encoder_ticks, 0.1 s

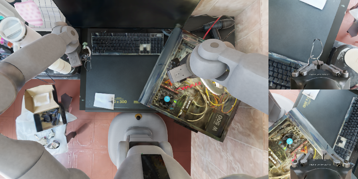R joints -108 -65 70 109 57 -20 -49, 408 -92 283, 6 13 -99, 91 41 11, 23. L joints 128 61 -42 -85 -2 -33 28, 504 325 105, -1 1 -100, -33 94 1, 3. Camera 295 74 971, 5 -2 -100, 2 -100 2
815,1308,2850,3294,2700,1815,1491,23,3500,2739,1569,1084,2028,1674,2363,3

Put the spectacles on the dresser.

815,1308,2850,3294,2700,1815,1491,24,3498,2740,1579,1100,1925,1717,2419,0
